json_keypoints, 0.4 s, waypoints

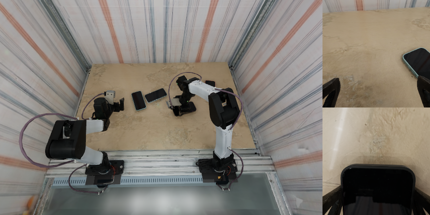R 336 -115 27, -11 25 -96, 95 30 -3, 75. L 389 281 86, 90 -12 -42, -12 -99 2, 93. Camera -114 -2 849, 50 0 -87, -1 -100 0
{"right": {"points": [349.0, -144.1, 142.7, 291.0, -128.8, 28.5, 381.4, -100.3, 25.7]}, "left": {"points": [280.6, 295.4, 136.0, 381.7, 224.8, 87.2, 395.6, 337.1, 84.6]}}

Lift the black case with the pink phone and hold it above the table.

{"right": {"points": [364.5, -141.6, 226.4, 335.6, -78.0, 121.9, 409.1, -91.3, 120.3]}, "left": {"points": [280.6, 295.4, 136.1, 381.8, 224.8, 87.3, 395.7, 337.1, 84.8]}}
